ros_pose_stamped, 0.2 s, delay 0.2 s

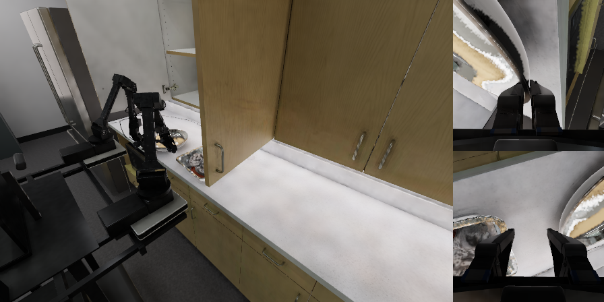R 327 132 109, 32 33 -89, 7 92 37, 48. L 299 421 50, 52 42 -74, -85 23 -47, 7. Camera -228 -897 780, 61 59 -52, 70 -72 0
right_pose: {position: {x: 0.3273, y: 0.1324, z: 0.1087}, orientation: {x: 0.065, y: 0.969, z: 0.183, w: 0.155}}
right_gripper: {position: 0.0478}
left_pose: {position: {x: 0.2995, y: 0.4206, z: 0.0497}, orientation: {x: -0.620, y: 0.698, z: -0.020, w: 0.358}}
left_gripper: {position: 0.0070}

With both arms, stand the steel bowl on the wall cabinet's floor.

right_pose: {position: {x: 0.3798, y: 0.1691, z: 0.1145}, orientation: {x: 0.071, y: 0.955, z: 0.207, w: 0.200}}
right_gripper: {position: 0.0483}
left_pose: {position: {x: 0.2997, y: 0.4205, z: 0.0497}, orientation: {x: -0.620, y: 0.698, z: -0.020, w: 0.358}}
left_gripper: {position: 0.0000}
